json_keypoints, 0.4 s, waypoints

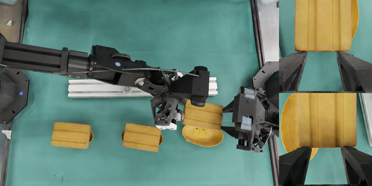R -95 -234 125, 7 44 -89, 98 -19 -1, 38. L -68 -114 125, -27 -56 -78, -96 19 20, 38. Camera -130 0 681, 20 0 -98, 0 -100 -1
{"right": {"points": [-104.3, -287.6, 232.5, -123.8, -228.7, 125.8, -66.9, -239.9, 125.0]}, "left": {"points": [-34.8, -46.9, 218.4, -95.7, -108.6, 130.5, -39.8, -119.5, 118.7]}}

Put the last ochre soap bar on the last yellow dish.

{"right": {"points": [-140.9, -289.0, 227.1, -156.5, -227.0, 121.6, -100.4, -239.6, 121.5]}, "left": {"points": [-67.9, -61.9, 237.9, -132.1, -127.4, 155.3, -76.8, -141.1, 143.7]}}
